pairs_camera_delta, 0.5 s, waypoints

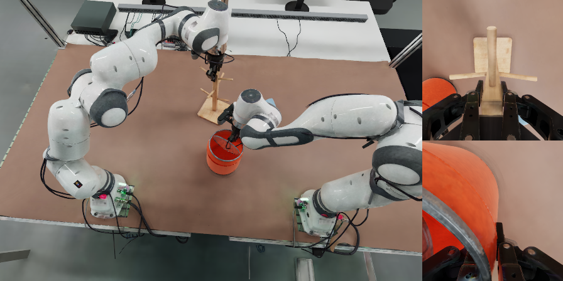R 126 -9 1027, -3 43 90, 66 -67 34, 9. L 20 -313 995, -1 41 91, 45 -81 37, 26. Camera 1097, 1 -40 -92

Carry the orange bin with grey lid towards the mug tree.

R: position x=+1 y=-1 z=-1 rotation rx=+0.1 ry=-0.4 rz=+0.0 grip=-9 | L: position x=-3 y=-2 z=+0 rotation rx=+0.4 ry=-0.1 rz=+0.0 grip=-26
